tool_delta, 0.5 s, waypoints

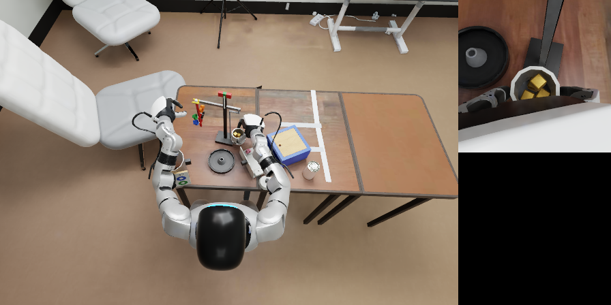R 50 992 653, -56 83 4, 4 -2 100, 59, tips -20 97 174, -21 171 178, -20 111 95, -39 113 88, -57 125 83. L -192 839 675, 62 64 45, -55 -5 83, 22, tips 5 117 169, 5 152 171, 13 112 98, 34 115 95, 53 125 92. Camera 1067, 0 87 49, 100 0 0

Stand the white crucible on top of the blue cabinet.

R505500492500500500487l500500500 L500500500500500500503t500500500i500500500
